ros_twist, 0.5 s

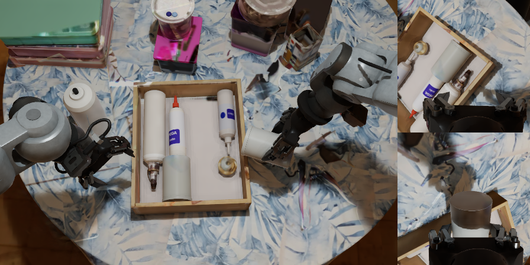R 438 -177 154, -7 39 -92, -89 38 23, 71. L 400 166 155, 4 -32 -95, -61 74 -27, 89. Camera 111 2 1066, 38 -2 -93, -5 -100 0

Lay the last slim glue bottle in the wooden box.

right_twist: {linear: {x: -0.087, y: 0.187, z: -0.017}, angular: {x: 0.10, y: 0.20, z: 0.58}}
right_gripper: {position: 0.031}
left_twist: {linear: {x: 0.063, y: 0.171, z: 0.029}, angular: {x: -0.62, y: 0.52, z: 0.75}}
left_gripper: {position: 0.089}
